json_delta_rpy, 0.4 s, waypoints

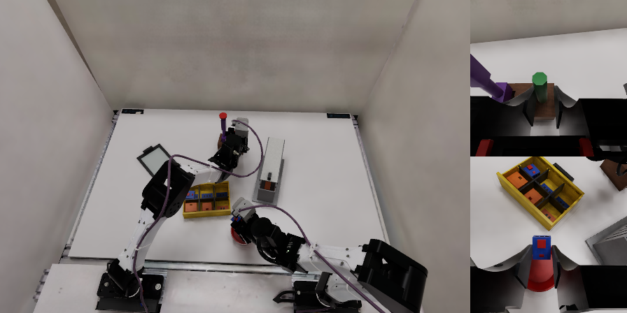R 200 -25 99, 64 66 -40, 75 -65 14, 26. L 567 -16 87, 97 -14 -18, -14 -99 -1, 26. Camera -127 -36 968, 56 3 -83, 4 -100 -1

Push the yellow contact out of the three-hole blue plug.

{"right": {"position": {"x": -0.2, "y": -0.3, "z": 0.0}, "rotation": {"roll": 0.2, "pitch": -0.1, "yaw": 0.0}, "grip": 0.00}, "left": {"position": {"x": 0.0, "y": 0.0, "z": 20.0}, "rotation": {"roll": -0.7, "pitch": -0.2, "yaw": -0.4}, "grip": 0.00}}
